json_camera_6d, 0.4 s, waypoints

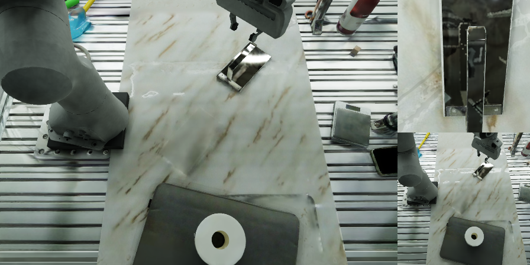R 122 -275 707, -18 57 80, 77 59 -25, 49. Camera 709, -1 -38 -92
{"arm": {"position": [0.122, -0.275, 0.707], "rotation": [0.618, -0.566, 0.546, 0.765, 0.592, -0.253], "gripper": 0.049}}

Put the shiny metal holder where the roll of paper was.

{"done": true}
